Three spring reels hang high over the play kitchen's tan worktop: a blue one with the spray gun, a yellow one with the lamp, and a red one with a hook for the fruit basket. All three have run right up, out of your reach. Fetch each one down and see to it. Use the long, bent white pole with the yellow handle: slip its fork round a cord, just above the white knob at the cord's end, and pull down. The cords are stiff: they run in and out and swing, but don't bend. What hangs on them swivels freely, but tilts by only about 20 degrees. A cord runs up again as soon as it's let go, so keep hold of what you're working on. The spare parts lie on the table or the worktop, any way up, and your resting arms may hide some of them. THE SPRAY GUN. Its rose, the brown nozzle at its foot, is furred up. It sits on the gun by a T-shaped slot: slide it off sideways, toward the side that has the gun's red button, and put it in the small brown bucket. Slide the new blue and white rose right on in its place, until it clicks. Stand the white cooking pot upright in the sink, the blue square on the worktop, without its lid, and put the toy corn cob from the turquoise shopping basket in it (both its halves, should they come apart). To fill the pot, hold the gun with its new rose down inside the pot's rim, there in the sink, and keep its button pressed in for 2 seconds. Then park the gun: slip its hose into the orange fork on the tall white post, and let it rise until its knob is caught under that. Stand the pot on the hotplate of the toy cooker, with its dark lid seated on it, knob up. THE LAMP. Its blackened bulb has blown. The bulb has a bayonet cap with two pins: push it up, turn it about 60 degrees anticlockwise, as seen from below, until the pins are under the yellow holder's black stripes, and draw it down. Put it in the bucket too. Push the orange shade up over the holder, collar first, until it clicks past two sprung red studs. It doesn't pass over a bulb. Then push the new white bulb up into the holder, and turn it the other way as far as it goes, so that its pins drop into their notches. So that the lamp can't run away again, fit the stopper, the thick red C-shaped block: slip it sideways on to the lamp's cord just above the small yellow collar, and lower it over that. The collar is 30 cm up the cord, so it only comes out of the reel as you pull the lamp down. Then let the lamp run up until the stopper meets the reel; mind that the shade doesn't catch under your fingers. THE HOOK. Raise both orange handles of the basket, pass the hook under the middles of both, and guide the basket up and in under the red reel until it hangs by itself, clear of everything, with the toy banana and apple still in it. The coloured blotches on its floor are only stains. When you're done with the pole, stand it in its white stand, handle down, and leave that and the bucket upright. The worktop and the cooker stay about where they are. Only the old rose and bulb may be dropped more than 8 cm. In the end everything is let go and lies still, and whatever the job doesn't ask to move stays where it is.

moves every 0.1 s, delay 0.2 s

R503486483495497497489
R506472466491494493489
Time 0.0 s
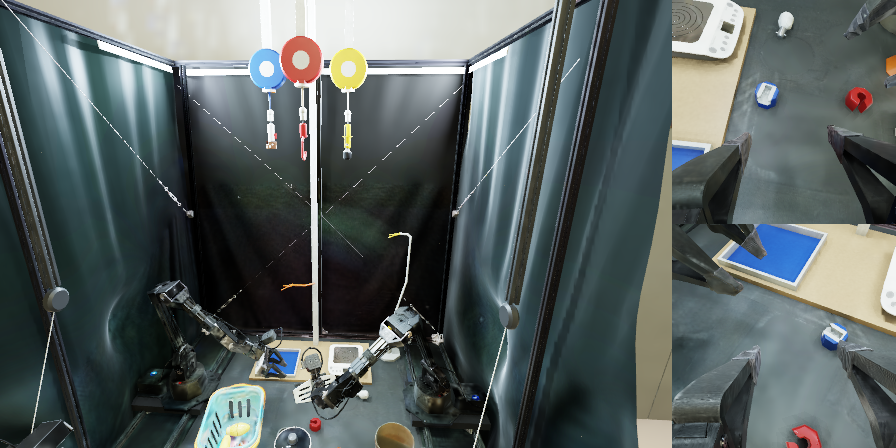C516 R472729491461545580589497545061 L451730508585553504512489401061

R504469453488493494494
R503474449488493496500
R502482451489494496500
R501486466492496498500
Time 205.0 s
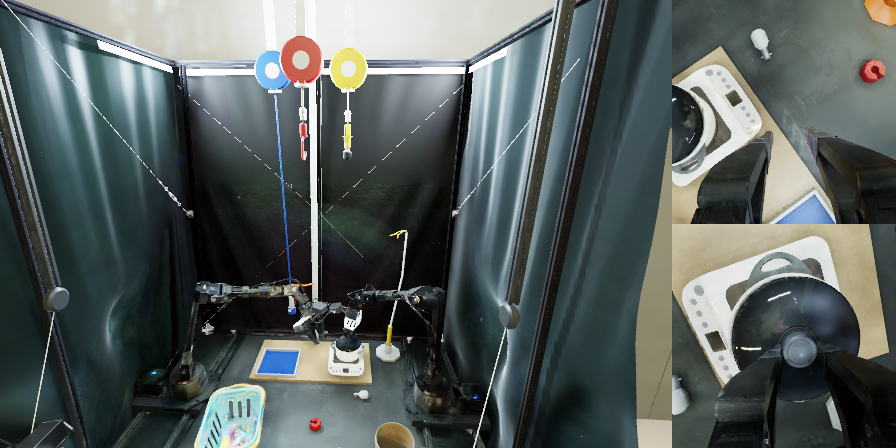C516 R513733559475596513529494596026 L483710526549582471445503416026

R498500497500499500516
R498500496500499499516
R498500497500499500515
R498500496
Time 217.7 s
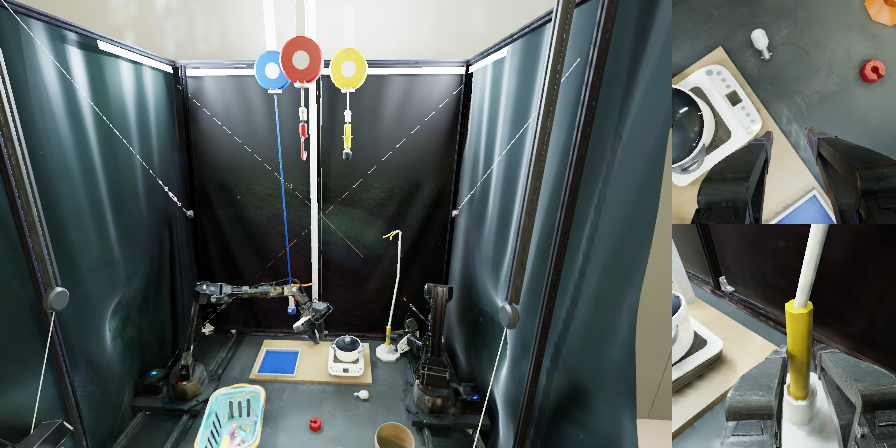C516 R559736577433510574574499567018 L483710526549582471445503416026

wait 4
R500482499
R500465499
R500453500
R501452499
R508447494499498499490
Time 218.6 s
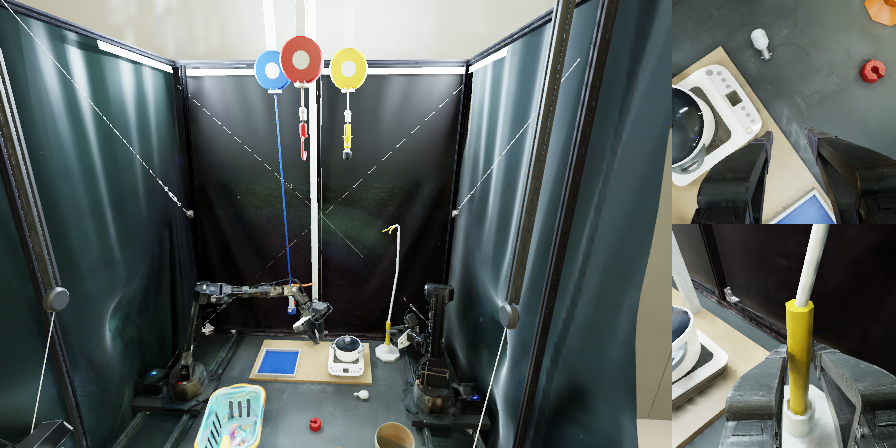C516 R558728578432509573573499568018 L483710526549582471445503416026

R516442492500496498490
R525438493501496498490
R525437493502495498490
R522435493502494499490
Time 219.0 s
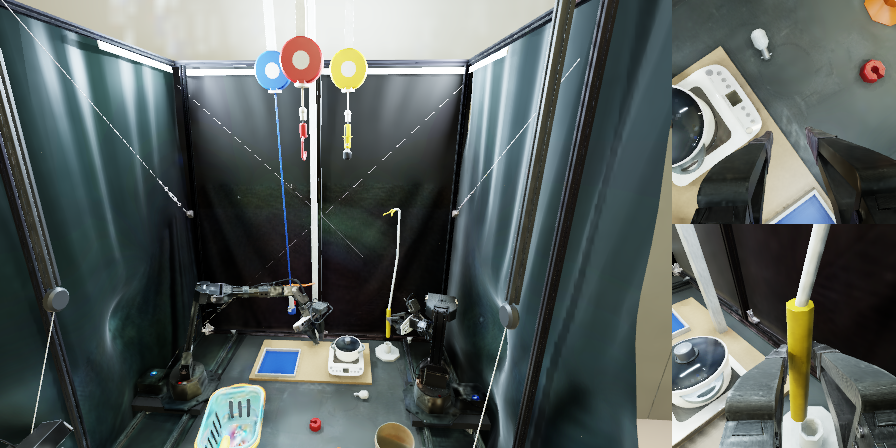C516 R558709573427511567568501574018 L483710526549582471445503416026

R520434493502493499490
R518432494502494499490
R516431495501494500490
R513430496502494501490
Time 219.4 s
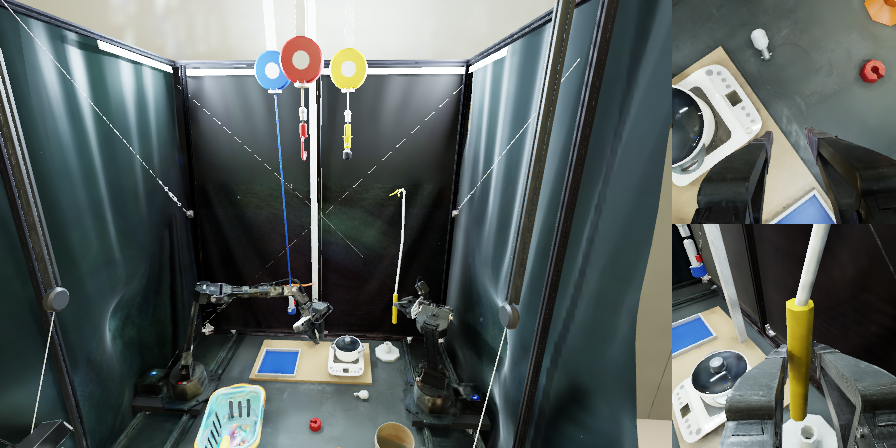C516 R563688569420511558559501581018 L483710526549582471445503416026

R511429496502494501490
R507428497502494501490
R503428499502494501490
R497428501502494501490
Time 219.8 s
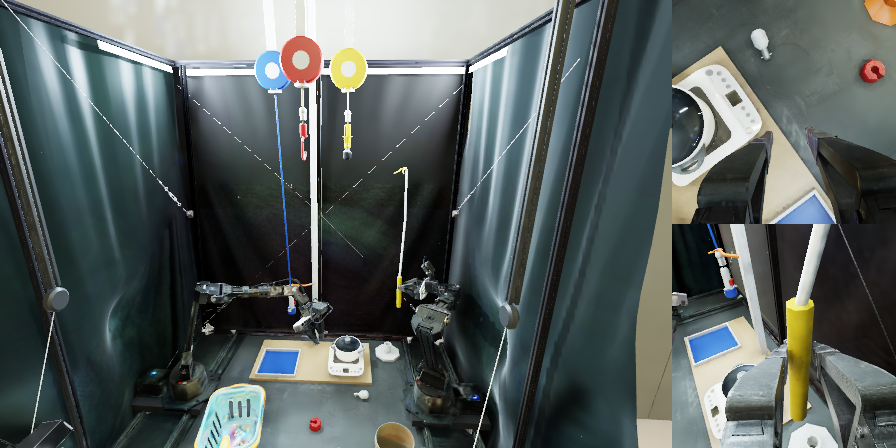C516 R565665565414512549549502587018 L483710526549582471445503416026

R493428502502494502490
R484430503502493503490
R478431504502493503490
R470435506502493503490
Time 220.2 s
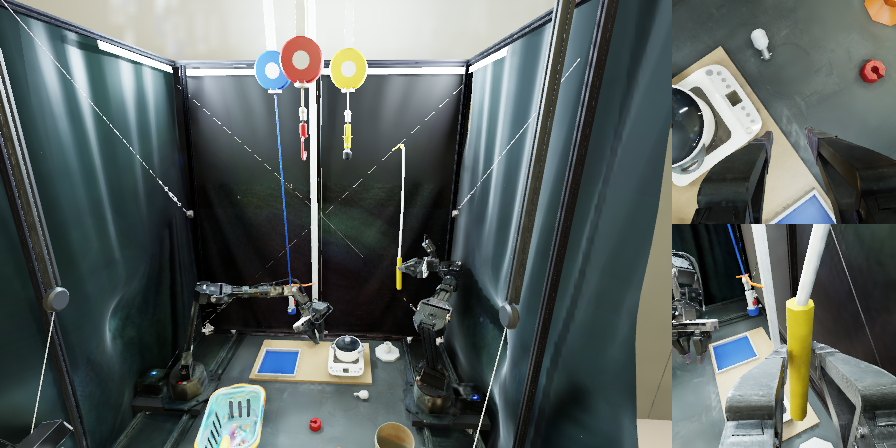C516 R562643563409513540541503591018 L483710526549582471445503416026

R464438508502493503490
R457446510502492503490
R453452513502493503490
R455463512501494503490
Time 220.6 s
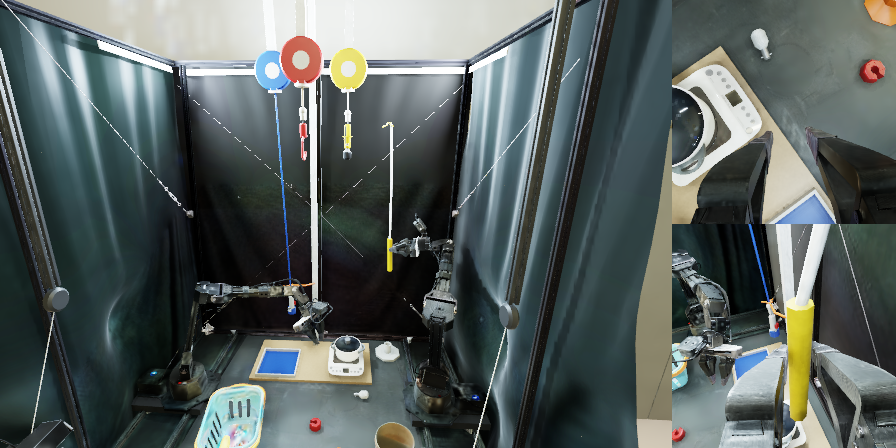C516 R550623564405513529530503595018 L483710526549582471445503416026

R459470512501495504490
R463475512501497504490
R476481510501499503490
R475484510501499503490
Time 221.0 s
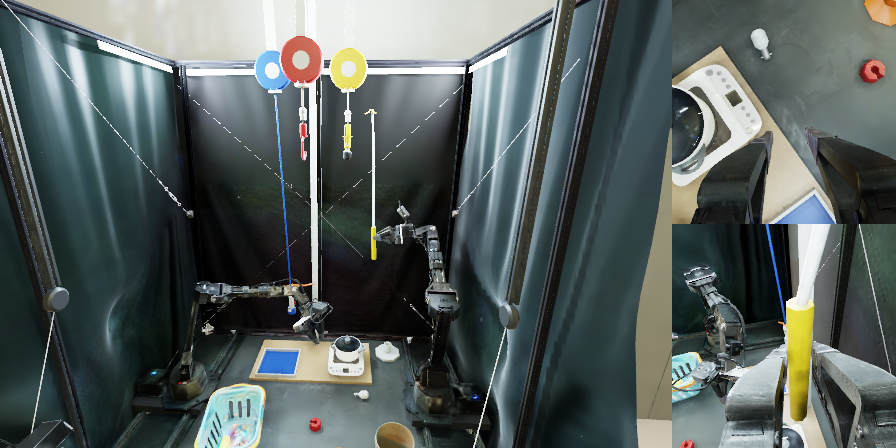C516 R533613567403512519519503598018 L483710526549582471445503416026

R471485511500498503490
R465485510500497504490
R473487508500497503490
R479487508501499503490
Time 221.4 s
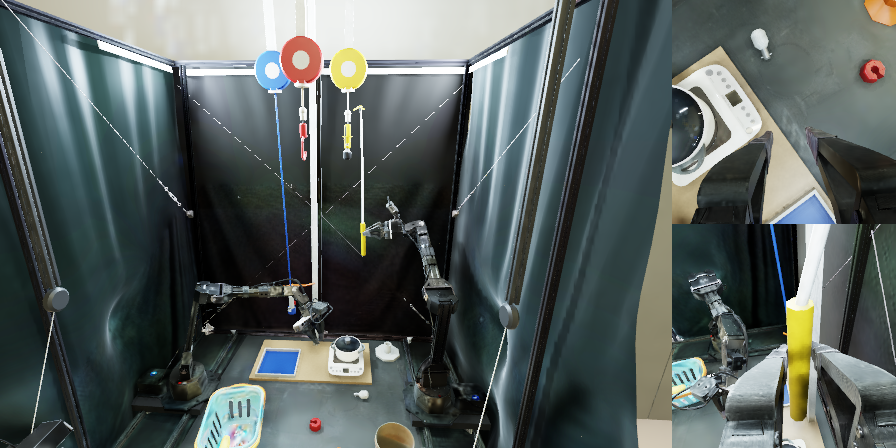C516 R523610569402512514515503599018 L483710526549582471445503416026

R482488508501500503490
R483489507500500504490
R485490505500499504490
R489490506500500504490
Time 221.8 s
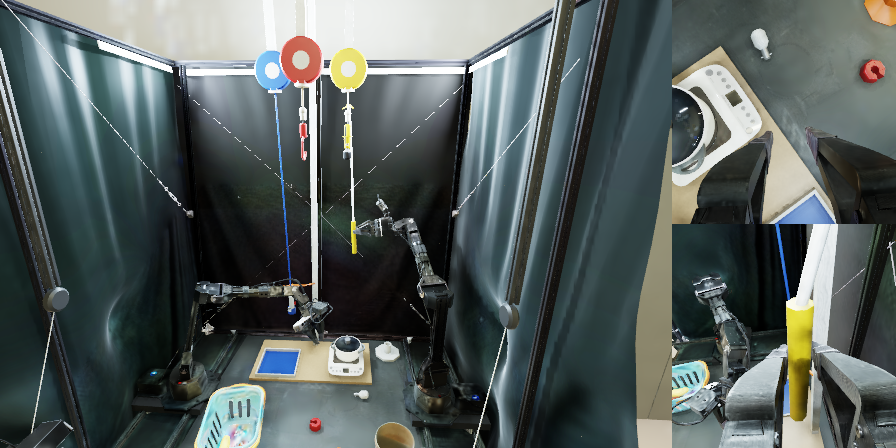C516 R514608571401512510510503599018 L483710526549582471445503416026

R492490506500501503490
R493490505500501503490
R494490504501501504490
R494490505501501504490
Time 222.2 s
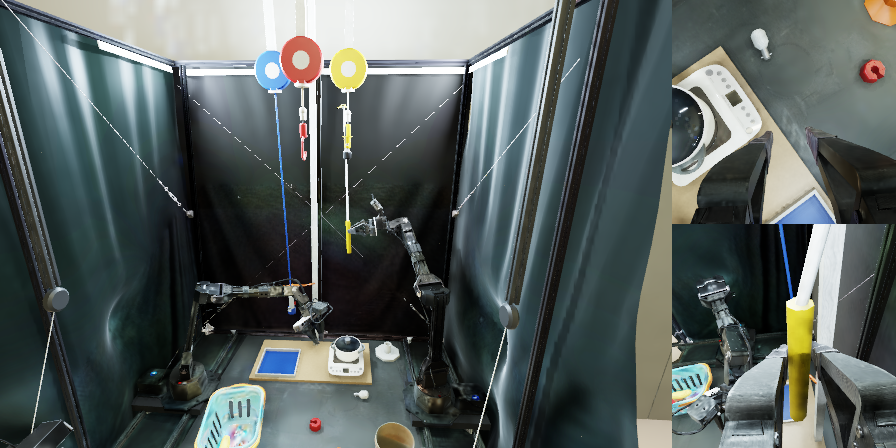C516 R509608572401512507508504600018 L483710526549582471445503416026

R495490505501501504490
R497490505501501503490
R500490504500502503490
R502490503500502503490
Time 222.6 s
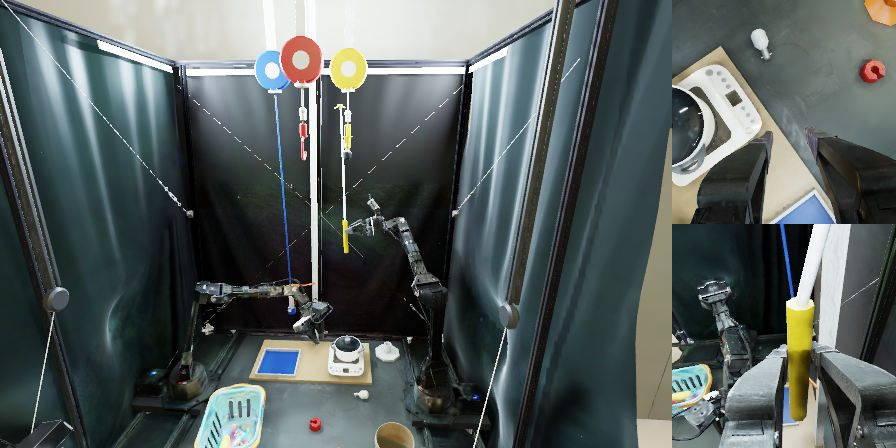C516 R506608572401512506506504600018 L483710526549582471445503416026

R503490503500502504490
R503491503500502504490
R503491503500502504490
R503492502501501503490
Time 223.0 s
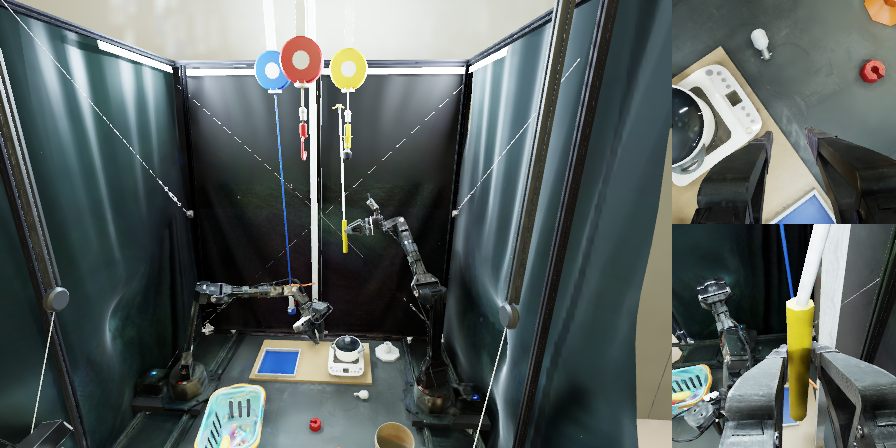C516 R505608573401512506506504600018 L483710526549582471445503416026

R503495501
R503496501
R503497502
R502498501
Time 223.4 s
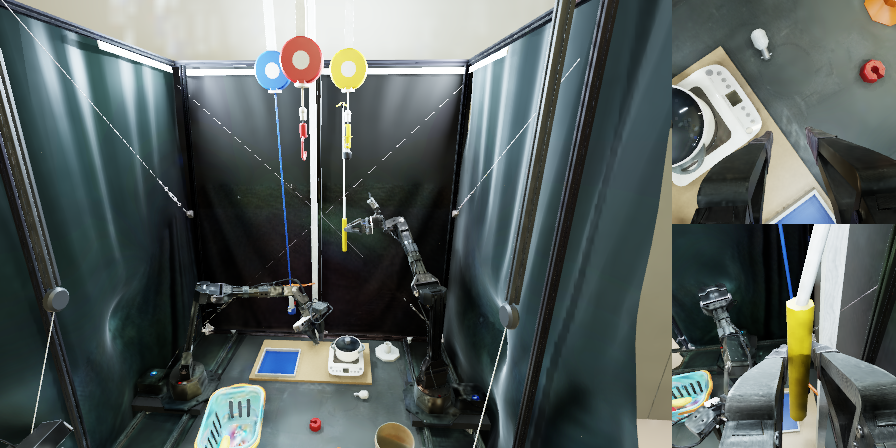C516 R505606573401509506507504600018 L483710526549582471445503416026

hold
hold
hold
R502498491 L497485502500497496522
R503496481499501501490 L493471503499493492522
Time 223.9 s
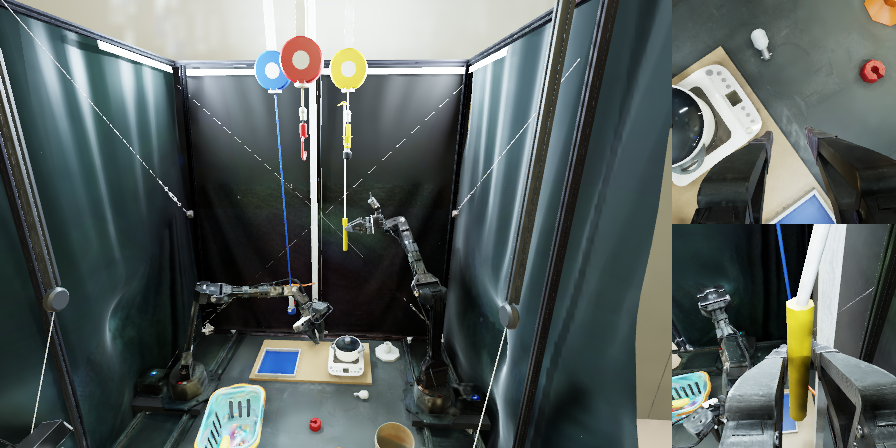C516 R506606573401509507507504600018 L483710526549582471445503416026

R503494473 L491461503499491490514
R502495471 L489459505498490490500
R500498472499499501490 L487461506498490490500
R499500473 L486462508498490490500
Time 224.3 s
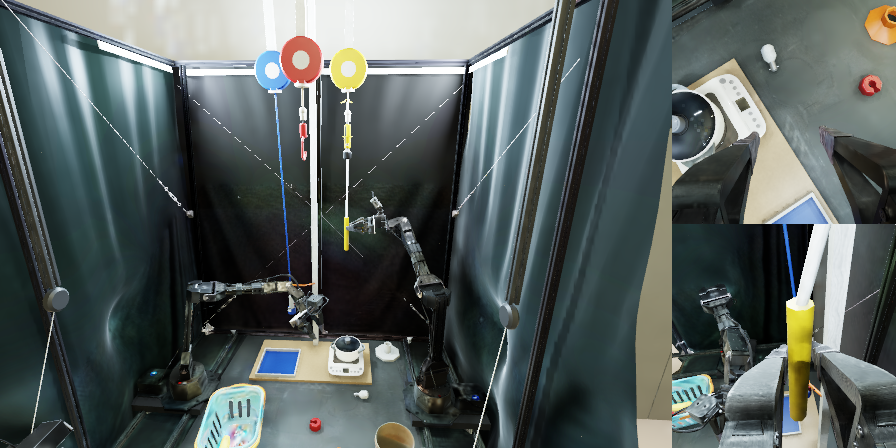C516 R507604568401507509509503600018 L482700525558577473451507413048

R498501472 L486461508499490489500
R498503473 L486462507499490490500
R497504474 L486463507498490490500
R497504475 L487464507498490490500
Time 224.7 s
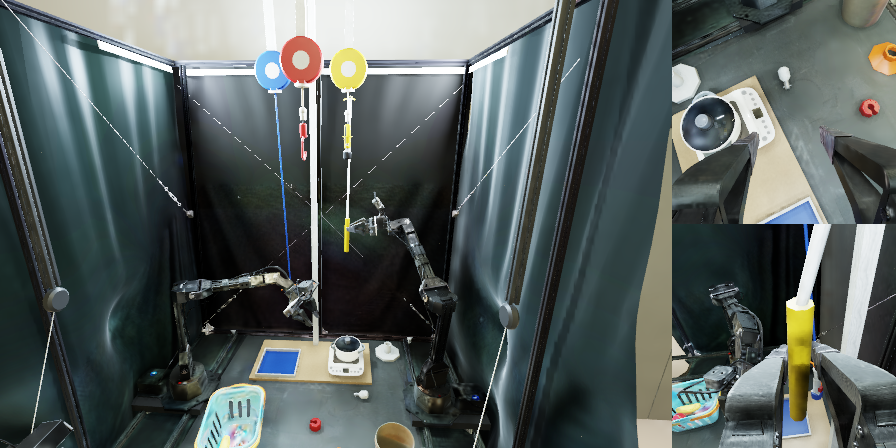C516 R507602559401506508509503600018 L477685526570568479462511408048

R497505476 L487464508498490490500
R497505475 L487465509498490490500
R496507477 L487465509498489491500
R497510479 L487465510498489491500
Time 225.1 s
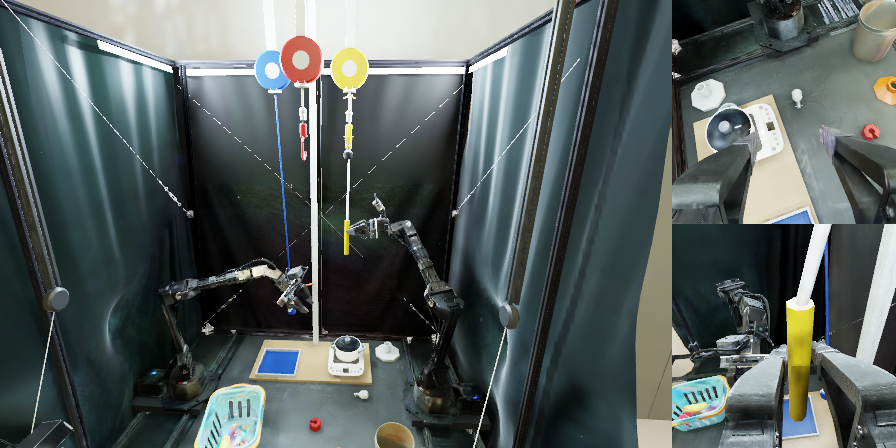C516 R507602550401506508508502600018 L473670527580558485473513404048

R497512482 L488465509499490491500
R496519488 L489465509499490490500
R496526495 L490464509499490490500
R496532500 L491463509500490490500
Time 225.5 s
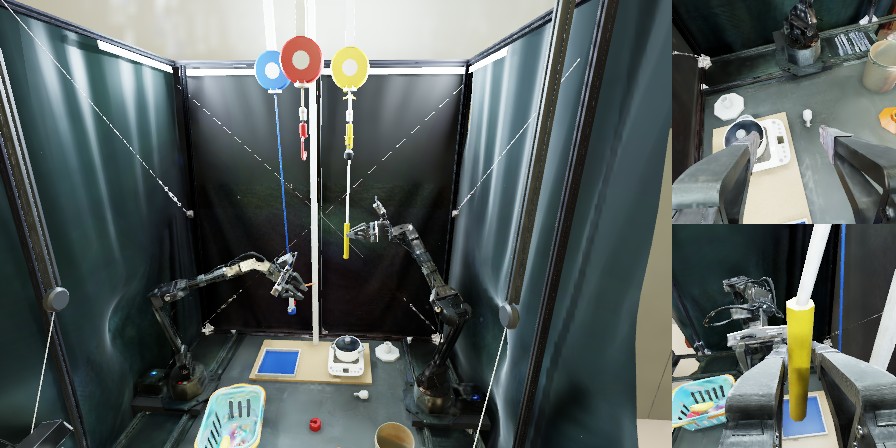C516 R507603543400506508508503600018 L468657528588547493486512402048

R494535500 L492462508500491490500
R493538500498497499490 L493460507500491490500
R492540499498496499490 L494460506500491490500
R491543499498495499490 L496461506500491490500
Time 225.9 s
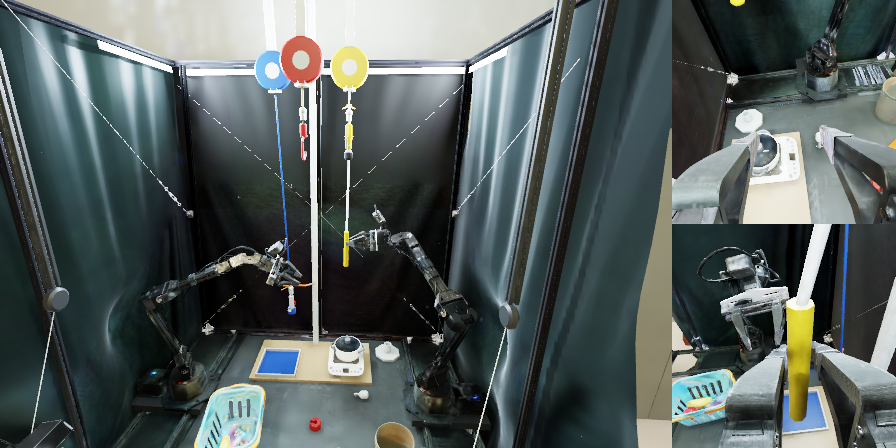C516 R506612542401506508509502600018 L464643531593535503500511401048

R489547499498494498490 L497461507500491490500
R487550498497494498490 L498461508500491490500
R490537498497495498490 L501475506501494494500
R490538498497495498490 L504476508501494494500
